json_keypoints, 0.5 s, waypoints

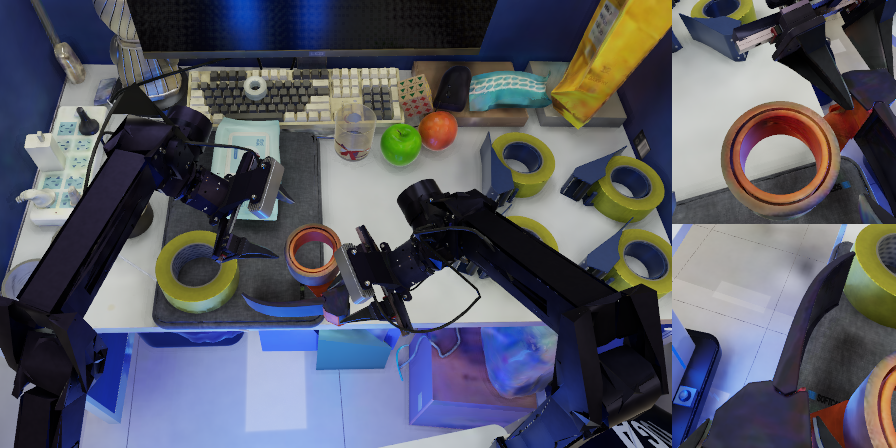R 272 -115 125, -10 80 -60, 98 18 7, 44. L 385 -41 179, -28 -79 -55, -91 40 -11, 87. Camera -14 -3 858, 49 -15 -86, -20 -98 6
{"right": {"points": [284.4, -211.1, 196.1, 240.8, -121.2, 122.3, 303.9, -109.8, 126.8]}, "left": {"points": [418.9, 52.9, 244.6, 336.4, -20.0, 172.8, 433.9, -63.0, 184.5]}}

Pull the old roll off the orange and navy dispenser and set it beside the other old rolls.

{"right": {"points": [284.4, -211.1, 195.2, 262.0, -117.0, 123.4, 281.6, -113.5, 124.7]}, "left": {"points": [411.4, 33.8, 212.1, 328.2, -38.6, 140.5, 426.1, -82.2, 151.9]}}
